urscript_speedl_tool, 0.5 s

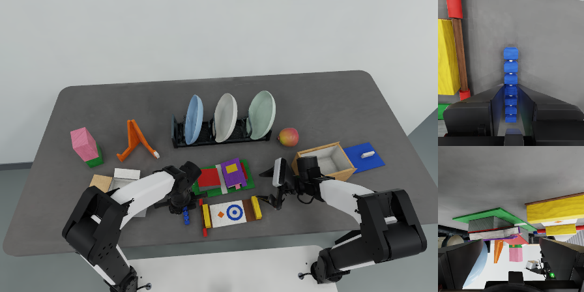R 143 817 371, -80 56 23, -28 -1 -96, 80. L -124 862 306, 0 100 -1, -97 0 -23, 16. Camera 878, 0 83 55, 100 1 0

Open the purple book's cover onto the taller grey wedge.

speedl(in_tool([0.000, 0.000, 0.001, 0.01, 0.00, 0.00]), a=5) # right
rq_move(24) # right
speedl(in_tool([0.000, 0.000, 0.000, 0.00, 0.00, 0.00]), a=5) # left
rq_move(251) # left
